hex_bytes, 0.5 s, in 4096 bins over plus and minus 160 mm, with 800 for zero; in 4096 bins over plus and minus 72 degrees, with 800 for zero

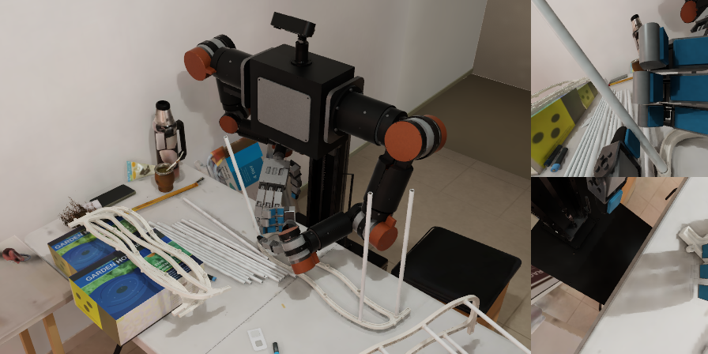R 73 1339 1778, 10 97 22, 71 -22 67, 142, tips -102 -34 149, -166 -203 125, -135 -219 125, -105 -236 123. L -24 1295 1539, -98 15 9, 9 -1 100, 0, tips -99 74 130, -84 91 118, -48 86 87, -23 101 76. Camera 1380, 0 56 83, 100 0 0

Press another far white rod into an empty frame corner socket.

8008008008008008000058008008008008008008008008008008008007F280780A8037FF7FDFFF800800800800800800800800800800800800
